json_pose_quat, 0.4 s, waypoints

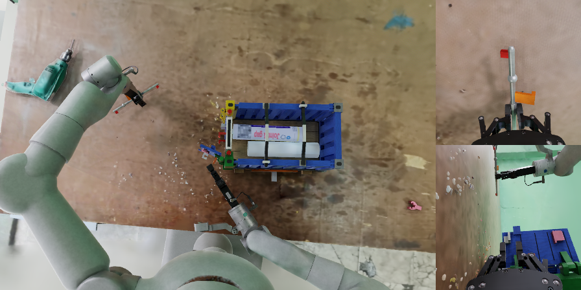R 312 61 69, 74 68 0, 0 0 100, 16. L 514 336 42, 5 -12 -99, 73 69 -4, 9. Camera 265 32 1150, 12 2 -99, 16 -99 0
{"right": {"position": [0.312, 0.061, 0.069], "rotation": [0.283, 0.287, 0.646, 0.648], "gripper": 0.016}, "left": {"position": [0.514, 0.336, 0.042], "rotation": [0.049, 0.394, 0.917, -0.045], "gripper": 0.009}}

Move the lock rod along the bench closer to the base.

{"left": {"position": [0.518, 0.322, 0.042], "rotation": [0.057, 0.406, 0.911, -0.046], "gripper": 0.000}}
